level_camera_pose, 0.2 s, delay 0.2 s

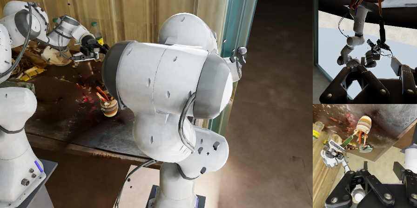R -13 614 866, -79 49 37, -23 33 -92, 61. L -254 637 1161, 57 4 -82, 80 17 57, 62. Camera 897, 0 62 78, 100 0 0
R497653467421549537477533408061 L437659540557504418580517557062

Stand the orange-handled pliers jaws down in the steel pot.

done
